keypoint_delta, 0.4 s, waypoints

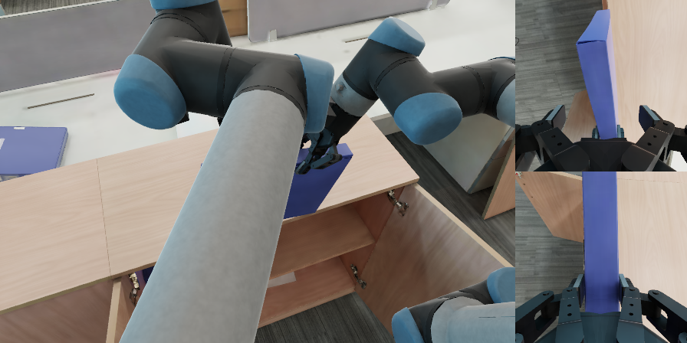R 83 552 502, -46 89 -6, -33 -11 94, 36. L -29 472 461, 21 98 7, -22 -2 98, 85. Camera 1263, 0 76 65, 100 0 0

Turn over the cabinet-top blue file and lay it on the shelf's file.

R500493506488495524512504457 L504498502495501499505500502
